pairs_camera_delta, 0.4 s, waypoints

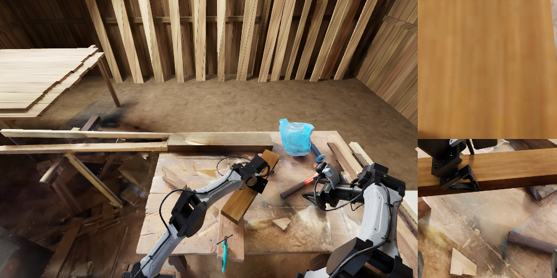R 391 184 699, -53 9 84, 70 -51 50, 95. L 221 208 901, 38 29 88, 79 39 -47, 85. Camera 899, -1 -71 -71

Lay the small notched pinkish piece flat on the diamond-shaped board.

R: grip=+1 | L: position x=-8 y=-11 z=+8 rotation rx=+3.7 ry=-3.9 rz=-2.2 grip=-42
